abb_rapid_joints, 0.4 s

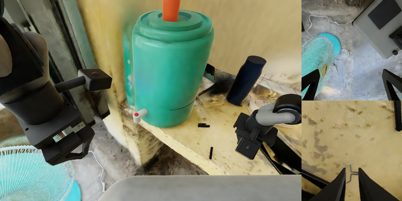R joints -78 83 -98 -123 -27 -12 -55, 312 -245 51, -1 0 -100, 65 76 0, 17. L joints -134 88 -104 -139 83 82 -23, 217 215 250, 8 -1 -100, -70 -72 -5, 89. Torso joints 320. Base. Camera 64 59 500, 71 0 -71, 0 -100 0
T_ROB_R: MoveAbsJ [-77.8,82.7,-97.6,-122.7,-26.9,-12.0,-55.1], vmax, fine, tool0;
T_ROB_R: g_MoveTo 17.4;
T_ROB_L: MoveAbsJ [-134.1,87.6,-104.0,-139.0,82.5,81.6,-23.3], vmax, fine, tool0;
T_ROB_L: g_MoveTo 89.3;
Set_torso [320.0];
Set_base [0.0,0.0,0.0];

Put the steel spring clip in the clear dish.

T_ROB_R: MoveAbsJ [-72.3,80.4,-87.8,-112.2,-20.1,-8.8,-57.6], vmax, fine, tool0;
T_ROB_R: g_MoveTo 0.0;
